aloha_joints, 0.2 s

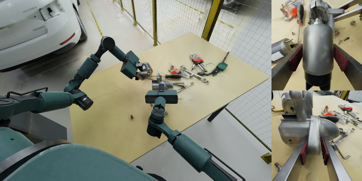R joints 153 -138 19 16 -25 -51 -106, 645 155 70, 80 20 -57, 31 -95 10, 19. L joints -139 -74 112 -90 -53 90 43, 676 297 113, 16 -55 -82, -96 -30 1, 49. Base. Head 29 56. Camera 249 29 650, 46 38 -80, 45 -88 -16
[-2.429, -1.299, 1.954, -1.578, -0.923, 1.576, 0.756, 0.57, 2.668, -2.417, 0.325, 0.273, -0.441, -0.895, -1.856, 0.23, 0.000, 0.000, 0.000, 0.498, 0.971]

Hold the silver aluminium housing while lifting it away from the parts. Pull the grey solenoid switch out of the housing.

[-2.432, -1.295, 1.951, -1.580, -0.927, 1.581, 0.756, 0.07, 2.669, -2.411, 0.323, 0.275, -0.444, -0.899, -1.856, 0.00, 0.000, 0.000, 0.000, 0.497, 0.970]
